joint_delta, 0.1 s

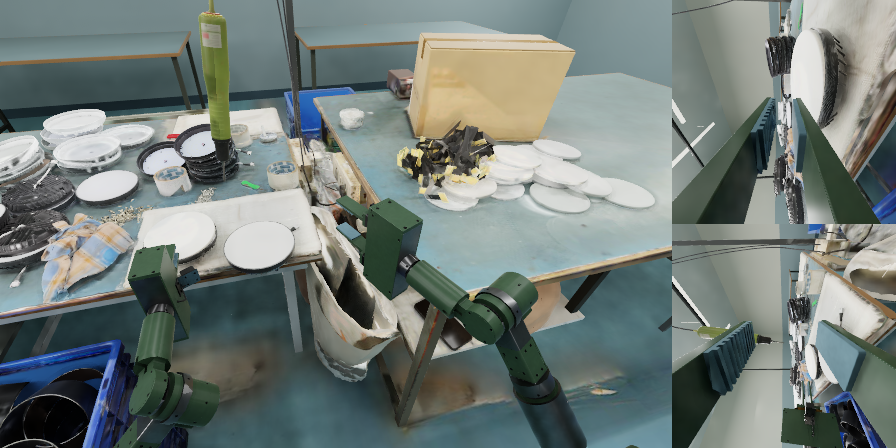R joints 124 -85 -118 -113 21 48 96, 596 -14 159, 79 61 0, 0 0 -100, 55. L joints -84 -88 140 -130 76 75 39, 572 323 80, 94 32 -10, -10 -2 -100, 15. Torso joints 569. Base. Head 0 40. Camera 135 1 522, 77 0 -64, 1 -100 0

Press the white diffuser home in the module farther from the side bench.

R500500500500500500500501 L490492506487496513524499 B500500500
